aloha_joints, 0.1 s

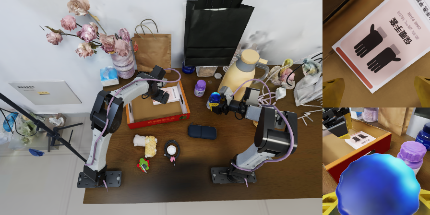R joints -16 94 38 7 -62 -46, 353 -258 112, 54 77 -35, 82 -57 1, 58. L joints -34 128 101 -45 -2 -5, 421 34 59, 28 -15 -95, -47 -88 0, 83. Camera -133 6 919, 49 1 -87, -3 -100 -2
[-0.590, 2.230, 1.771, -0.787, -0.030, -0.092, 0.88, -0.274, 1.640, 0.666, 0.125, -1.088, -0.798, 0.61]

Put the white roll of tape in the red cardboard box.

[-0.557, 2.017, 1.748, -0.987, -0.042, -0.127, 0.84, -0.149, 1.407, 0.827, -0.224, -0.869, -0.654, 0.58]
